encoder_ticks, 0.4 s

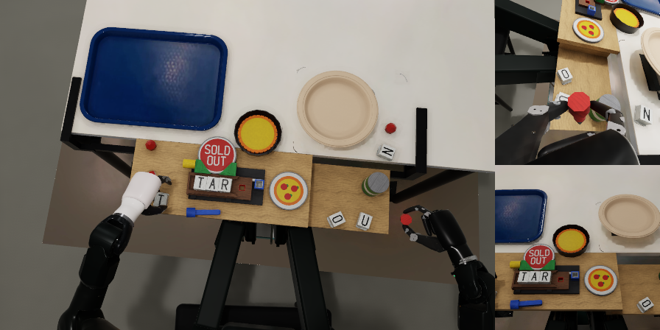R joints 1 -51 -8 -12 -1 0 29, 371 -328 119, 18 71 -68, 96 2 27, 26, tips 0 102 182, 1 142 180, -8 100 123, -30 101 120, -51 110 120. L joints -9 41 1 -22 40 -1 -49, 378 289 66, 2 -46 -89, 100 -7 6, 56, tips 13 99 186, 12 167 185, 14 106 127, 37 110 123, 59 116 121. Camera 226 54 1233, 22 2 -98, 9 -100 0
2059,1471,1956,1917,2032,2047,2381,26,0,102,182,1,142,180,-8,100,123,-30,101,120,-51,110,120,1947,2517,2063,1797,2503,2034,1493,56,13,99,186,12,167,185,14,106,127,37,110,123,59,116,121

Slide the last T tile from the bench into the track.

2059,1471,1956,1917,2032,2047,2381,9,0,101,182,1,142,180,-8,100,123,-30,101,120,-51,110,120,1972,2533,2082,1834,2476,1989,1530,62,13,99,186,12,166,185,14,106,127,37,110,123,59,116,121
